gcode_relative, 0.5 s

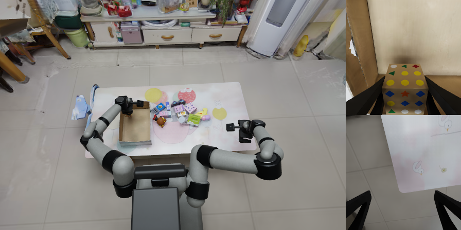R 269 -466 200, 1 -1 -100, 98 -17 1, 89. L 522 232 102, 0 1 -100, -100 -3 0, 50. Camera -135 -43 1296, 46 -2 -89, -5 -100 -1

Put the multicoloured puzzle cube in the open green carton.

T1 G91 G1 X0.0 Y0.0 Z0.0 A0.0 B0.0 C0.0 S89.2
T2 G91 G1 X-0.6 Y7.2 Z-49.8 A0.0 B0.1 C0.2 S44.8
